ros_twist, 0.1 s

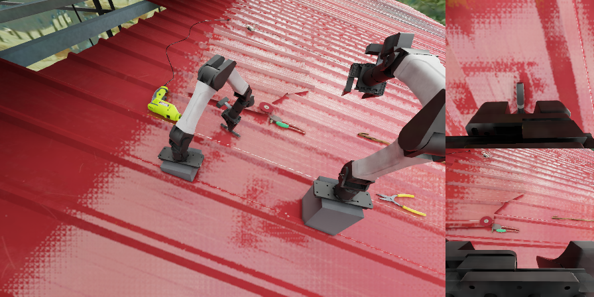R 334 -321 316, 74 3 -68, 2 -100 -2, 74. L 331 179 2, -2 43 -90, 95 -27 -15, 12. Camera -421 19 717, 63 18 -75, 27 -96 0

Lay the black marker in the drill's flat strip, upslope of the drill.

right_twist: {linear: {x: 0.000, y: 0.000, z: 0.000}, angular: {x: 0.00, y: 0.00, z: 0.00}}
right_gripper: {position: 0.074}
left_twist: {linear: {x: 0.002, y: 0.004, z: 0.060}, angular: {x: 0.00, y: 0.00, z: 0.00}}
left_gripper: {position: 0.000}
